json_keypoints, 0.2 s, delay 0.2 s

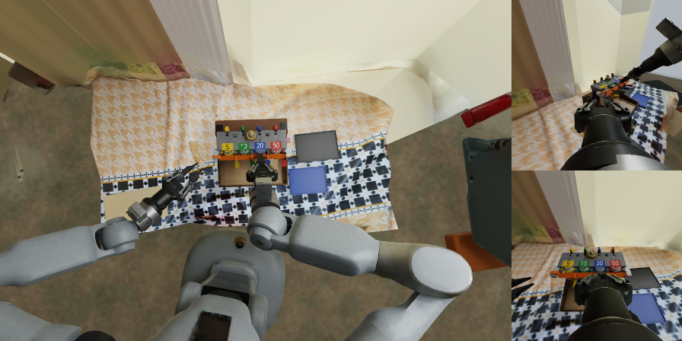R 511 -30 181, 70 15 -70, 21 -98 0, 0. L 435 157 190, 78 -52 -35, -55 -83 0, 23. Camera 364 -40 1082, 10 2 -99, 18 -98 0
{"right": {"points": [426.5, -47.6, 264.9, 508.7, -19.8, 181.4, 512.9, -39.3, 181.4]}, "left": {"points": [340.9, 218.5, 231.4, 423.0, 138.7, 189.7, 446.8, 174.6, 189.9]}}

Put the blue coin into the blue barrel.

{"right": {"points": [409.5, -58.4, 281.0, 490.0, -27.1, 197.1, 495.1, -46.4, 197.2]}, "left": {"points": [341.0, 218.5, 231.7, 423.3, 139.0, 189.9, 446.6, 174.2, 190.1]}}
